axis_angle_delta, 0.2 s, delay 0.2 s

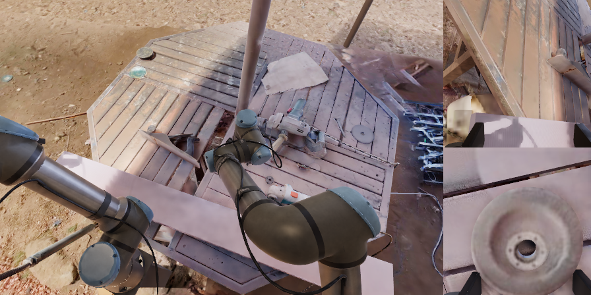R 598 97 -1, 0 0 -100, -21 -98 0, 88. L 259 827 152, 58 -55 -61, 4 -72 69, 87. Camera 92 -41 1010, 45 21 -87, 41 -91 0

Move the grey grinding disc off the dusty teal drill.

right position: 0.4 -0.1 0.0; rotation: -0.84 0.29 -0.45 0.2
left gripper: 8.8
